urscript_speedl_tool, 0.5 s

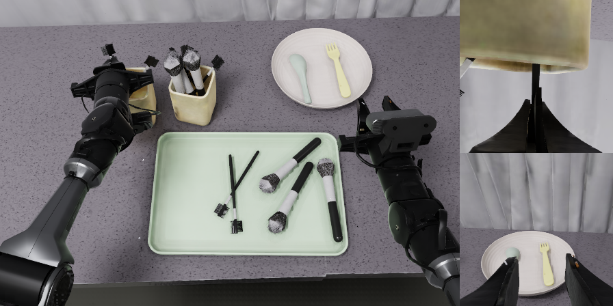R 235 663 444, -10 16 98, 99 2 10, 36. L -232 712 575, -16 40 90, -98 3 -19, 4. Camera 857, -1 88 47, 100 1 0

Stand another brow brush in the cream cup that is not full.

speedl(in_tool([0.000, 0.000, 0.000, 0.00, 0.00, 0.00]), a=5) # right
rq_move(162) # right
speedl(in_tool([0.005, 0.000, 0.001, 0.00, 0.00, -0.01]), a=5) # left
rq_move(199) # left
